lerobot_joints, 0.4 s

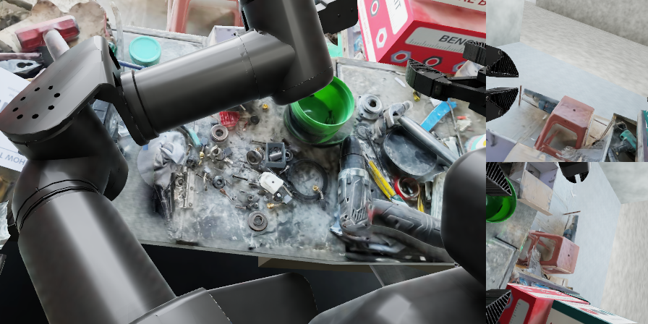R joints 10 -56 -27 -157 -123 53 -72, 371 -226 241, 81 11 -57, 15 -99 2, 105. L joints -68 20 -73 -111 38 86 31, 591 4 158, 88 -9 -46, -46 -31 -83, 13. Camera 79 236 702, 33 -25 -91, -23 -96 18
{"right_j1.pos": 9.8, "right_j2.pos": -56.3, "right_j3.pos": -27.1, "right_j4.pos": -156.5, "right_j5.pos": -123.4, "right_j6.pos": 53.2, "right_j7.pos": -71.7, "right_grip.pos": 100, "left_j1.pos": -67.6, "left_j2.pos": 20.1, "left_j3.pos": -72.8, "left_j4.pos": -111.1, "left_j5.pos": 37.7, "left_j6.pos": 86.5, "left_j7.pos": 30.8, "left_grip.pos": 12}

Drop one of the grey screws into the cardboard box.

{"right_j1.pos": 9.8, "right_j2.pos": -56.3, "right_j3.pos": -27.1, "right_j4.pos": -156.5, "right_j5.pos": -123.4, "right_j6.pos": 53.2, "right_j7.pos": -71.7, "right_grip.pos": 100, "left_j1.pos": -83.9, "left_j2.pos": 25.5, "left_j3.pos": -91.5, "left_j4.pos": -119.4, "left_j5.pos": 44.5, "left_j6.pos": 85.5, "left_j7.pos": 27.8, "left_grip.pos": 11}
